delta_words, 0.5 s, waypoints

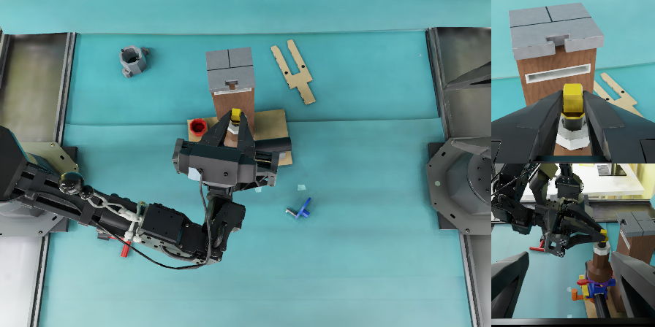R 227 380 159, -99 14 1, 1 1 100, 60. L -28 539 222, 16 18 97, 99 -1 -16, 13. Camera 784, -2 96 26, 100 2 0

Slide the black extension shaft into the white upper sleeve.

R open 1 L left 1 down 17 away 2 tipaway 0 close 13
